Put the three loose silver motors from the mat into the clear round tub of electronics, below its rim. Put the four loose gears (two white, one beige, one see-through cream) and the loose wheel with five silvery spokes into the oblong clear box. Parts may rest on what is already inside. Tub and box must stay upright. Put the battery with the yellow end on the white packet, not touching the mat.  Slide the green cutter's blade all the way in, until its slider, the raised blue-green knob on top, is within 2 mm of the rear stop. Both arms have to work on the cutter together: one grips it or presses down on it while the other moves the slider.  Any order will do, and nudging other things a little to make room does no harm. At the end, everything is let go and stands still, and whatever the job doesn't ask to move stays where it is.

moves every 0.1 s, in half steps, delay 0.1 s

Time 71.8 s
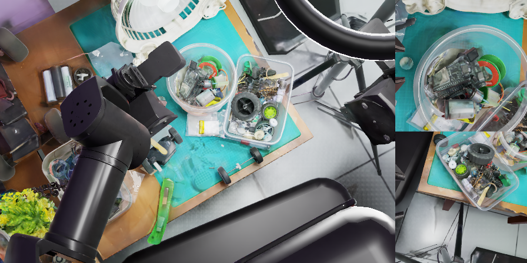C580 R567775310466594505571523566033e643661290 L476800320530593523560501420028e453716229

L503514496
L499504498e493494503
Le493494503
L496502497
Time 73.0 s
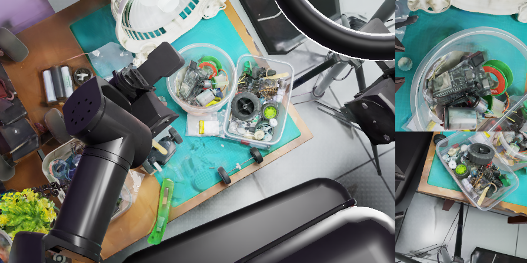C580 R567775310466594505571523566033e643661290 L476802320529593524562500421028e455716231

L508526503
L505522502
L504520503
L506518504
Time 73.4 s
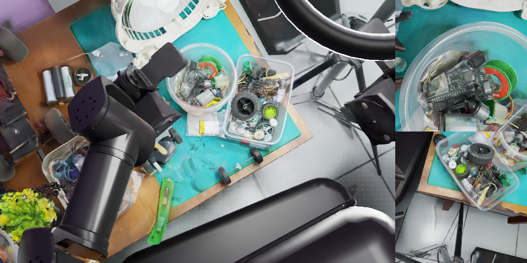C580 R567775310466594505571523566033e643661290 L478807321530593523562500421028e458716233

L503514501e502490514
L504512503e501488515
L499514503
L503516501
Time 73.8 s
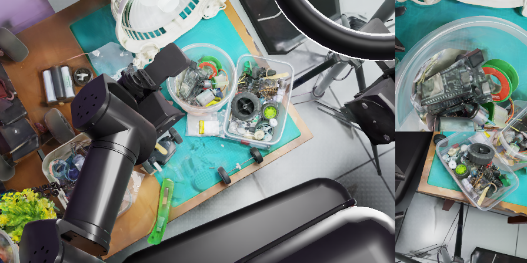C580 R567775310466594505571523566033e643661290 L479809322530593523562500421028e459714235

L504512500
L502506499500500500472
L499504498498500501472
L500504496497500499481
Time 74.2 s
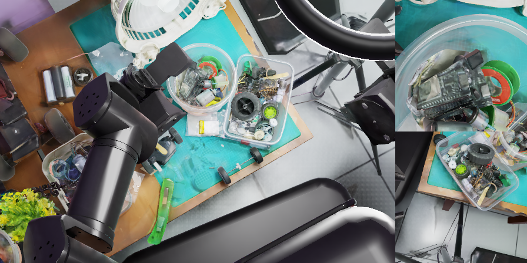C580 R567775310466594505571523566033e643661290 L479810323529593524562501421019e461714236

L500504496497500499482
L500504496500500500482
L500504496
L500504496
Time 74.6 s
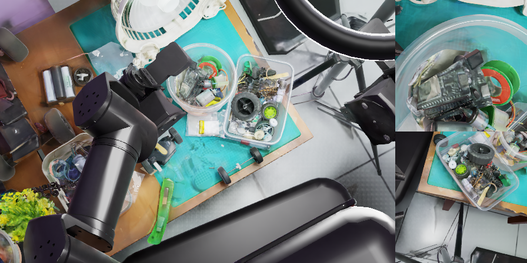C580 R567775310466594505571523566033e643661290 L479810323530593524561500421019e460714237

L500504496
L500504496
L500504496
L501504497
L501504497
L500504496
L500504496
L500504496
L500504496
L500504496
L500504496
L493482490500506500490
L486460485501514502490
L476424487506522504490
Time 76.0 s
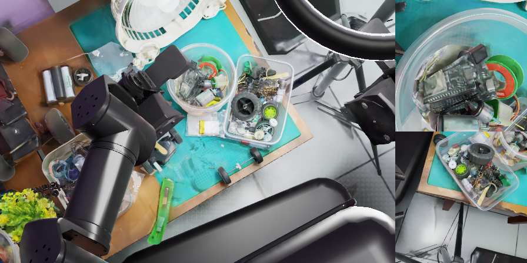C580 R567775310466594505571523566033e643661290 L477808319530593521559499419019e455714233

L478396491510530502490
L488384488512532501490
L501384484512532503490
L544402481511532504490
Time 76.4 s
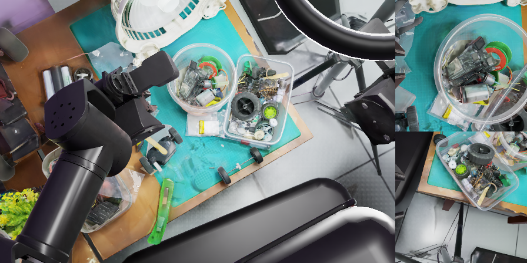C580 R567775310466594505571523566033e643661290 L473791315532593519544503410019e443711227

L575420480511532504490
L604446481510534502490
L607464482510534502490
L612474484508532503490
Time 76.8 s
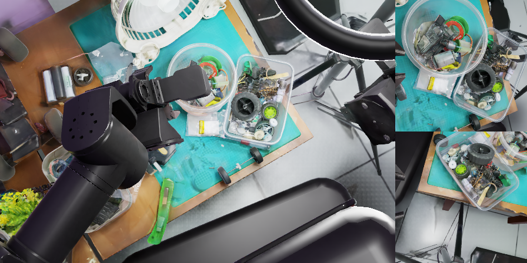C580 R567775310466594505571523566033e643661290 L490778310535592517521510403019e439708225

L612474484508532503490
L610476485510532502490
L609478483510532502490
L604508490508526503490
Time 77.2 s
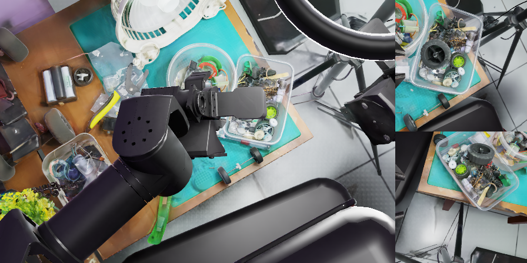C580 R567775310466594505571523566033e643661290 L512775306536592514499515401019e445710230

L597534498505520502490
L567572505501508502490
L546594513
L528588511
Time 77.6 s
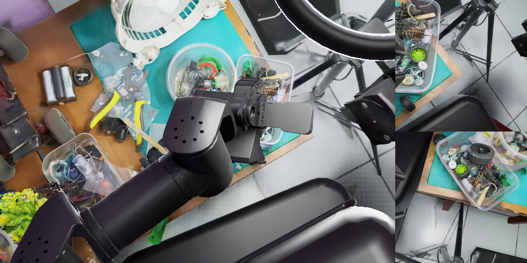C580 R567775310466594505571523566033e643661290 L528786307537592513491518402019e456713235

L522572509
L513544509
L508526507
L502508508501502502514
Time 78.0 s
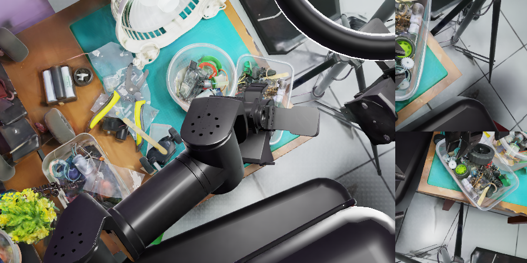C580 R567775310466594505571523566033e643661290 L532797307537592513491517402019e463715236

L503500505502502499510
L500496504502500499508
L498494505
L500494504
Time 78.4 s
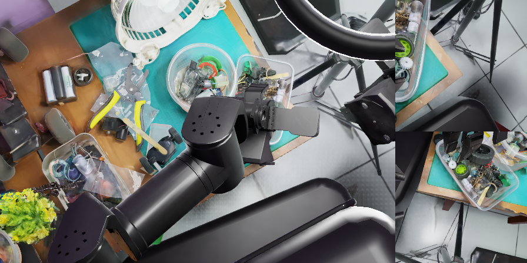C580 R567775310466594505571523566033e643661290 L532798307536592512491517402028e464715236

L503494505
L500494504
L500496504
L501498502
L500500500
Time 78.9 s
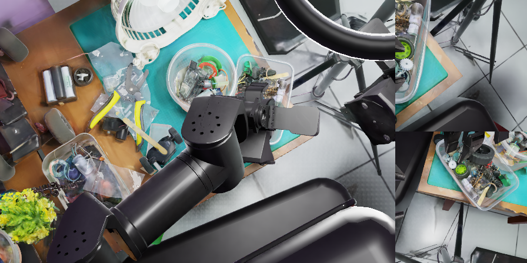C580 R567775310466594505571523566033e643661290 L532797308537592513491517402028e463715236

hold
L492480497
L484460494
L475432494
L469412491
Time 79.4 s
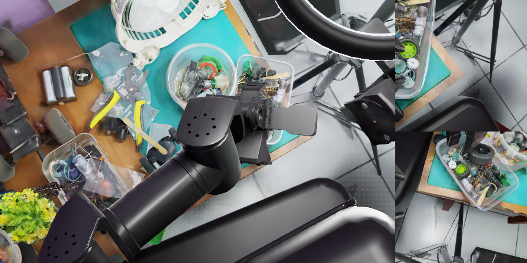C580 R567775310466594505571523566033e643661290 L529792307536592512491517402028e460714236

L467402491
L469402491
L478424491
L483444493
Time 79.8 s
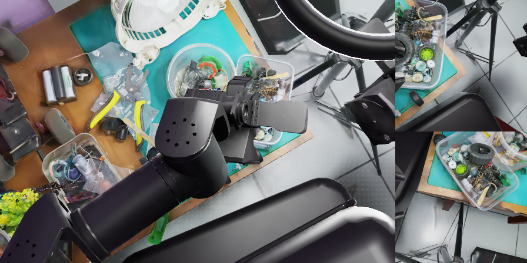C580 R567775310466594505571523566033e643661290 L522775305536592513491517402028e449710234

L493474495
L499490498
hold
hold
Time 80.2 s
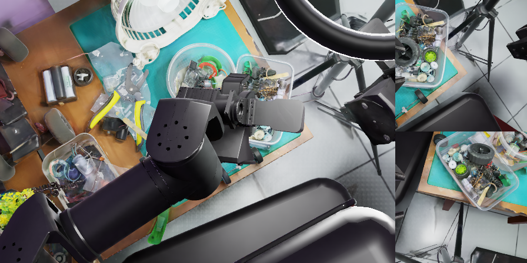C580 R567775310466594505571523566033e643661290 L521769304537592514491518402028e446708234

hold
hold
hold
hold
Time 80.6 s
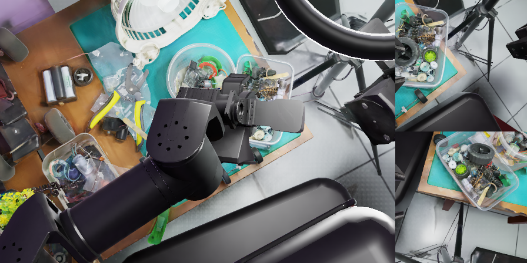C580 R567775310466594505571523566033e643661290 L521769304537592513491518402028e446708234

hold
hold
hold
hold
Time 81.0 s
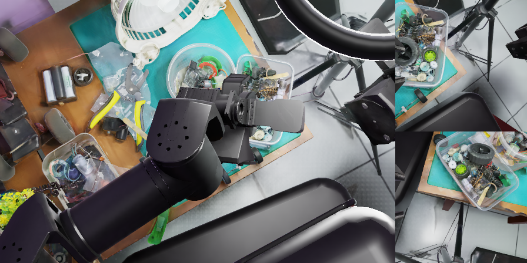C580 R567775310466594505571523566033e643661290 L521769304537592513491518402028e446708234

hold
hold
hold
hold
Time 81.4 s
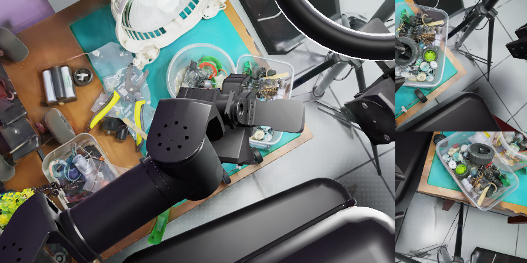C580 R567775310466594505571523566033e643661290 L521769304537592513491518402028e446708234

done
